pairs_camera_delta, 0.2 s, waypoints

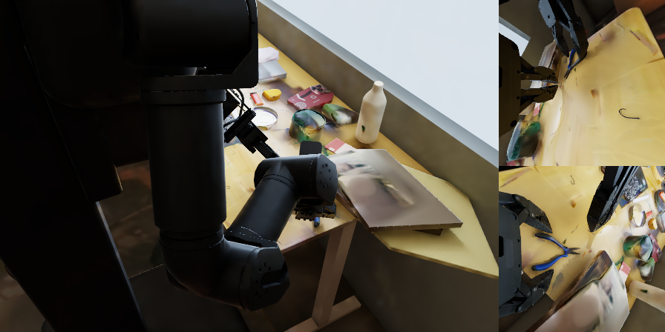R 136 123 1029, 7 30 95, 99 10 -11, 91. L 97 11 1065, 66 61 44, -25 -38 89, 5. Camera 783, 0 -74 -68

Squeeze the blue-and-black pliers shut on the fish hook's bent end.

R: position x=-1 y=+0 z=+0 rotation rx=+0.0 ry=-0.2 rz=+0.3 grip=-1 | L: position x=+15 y=+6 z=-4 rotation rx=+2.5 ry=+6.0 rz=-1.3 grip=-5
